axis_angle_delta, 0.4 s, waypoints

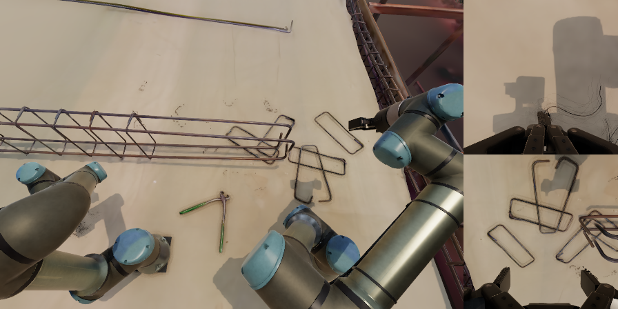R 371 -409 409, 45 2 -89, -1 100 1, 88. L 192 692 40, 0 0 -100, -83 -56 0, 1. Camera -108 21 1030, 50 1 -86, 4 -100 1

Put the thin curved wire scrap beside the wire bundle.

left position: -0.1 -0.1 -0.9; rotation: -0.62 0.45 0.64 0.1; gripper: 0.0
